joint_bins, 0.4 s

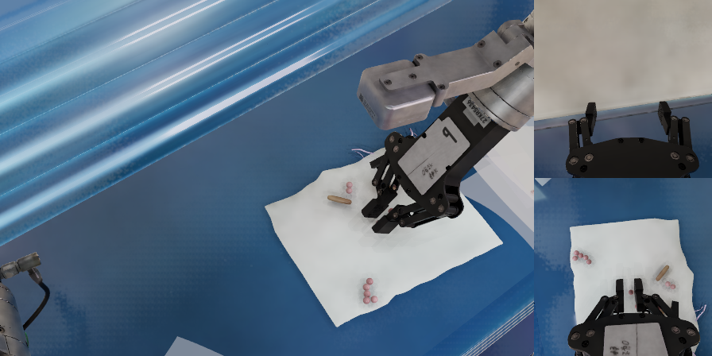R joints 54 52 -80 -97 37 29 36, 401 -77 26, 12 60 -79, 98 -18 1, 12. L joints -1 9 1 -101 -6 27 -9, 569 235 119, 96 -13 -26, -13 -99 0, 70. Camera 172 210 563, 48 -34 -81, -57 -82 0

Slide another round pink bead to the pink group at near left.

125 125 126 135 125 122 127 46 128 128 128 128 128 128 128 255
